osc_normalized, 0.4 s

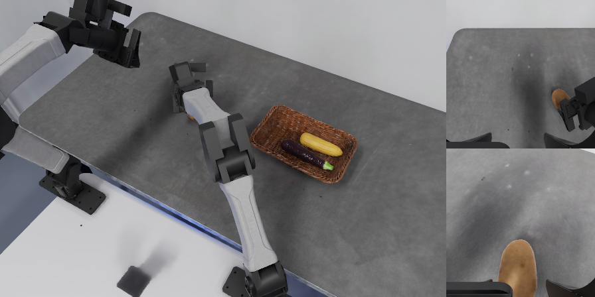R 414 141 44, 64 32 -70, 47 -88 3, 74. L 332 307 242, 74 1 -67, 0 -100 -2, 74. Camera -221 -313 895, 52 28 -81, 48 -88 0

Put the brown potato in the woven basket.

[0.039, 0.026, -0.071, -0.001, -0.002, -0.008, -1.00, 0.000, 0.000, 0.000, 0.000, 0.000, 0.000, -1.00]
